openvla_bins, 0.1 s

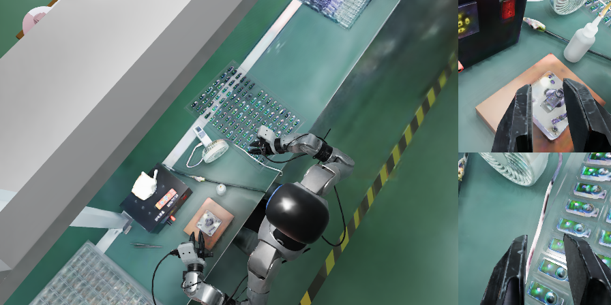R 83 -15 1199, -83 10 55, 27 -79 56, 24. L -107 270 1055, -2 -75 66, 95 -21 -21, 19. Camera 1213, 0 -26 -97

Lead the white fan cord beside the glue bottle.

125 129 131 126 137 131 76 128 128 128 128 128 128 63
